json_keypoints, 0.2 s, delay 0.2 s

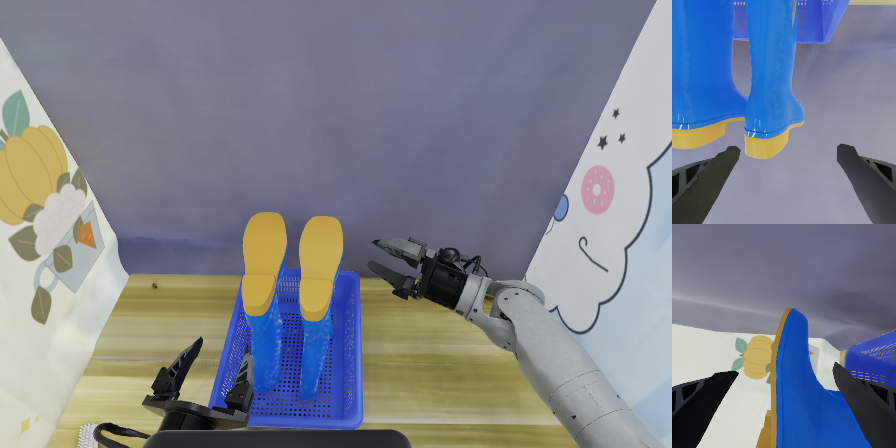R 535 -112 255, 47 88 6, 18 -3 -98, 82. L 350 134 231, 98 -20 2, 20 98 -9, 82. Camera 25 -23 785, 75 -2 -67, 0 -100 3
{"right": {"points": [479.5, -218.1, 248.2, 526.5, -110.7, 305.0, 544.4, -113.7, 205.0]}, "left": {"points": [232.6, 157.3, 228.5, 360.3, 183.5, 226.5, 340.2, 83.9, 235.6]}}

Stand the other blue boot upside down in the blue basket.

{"done": true}
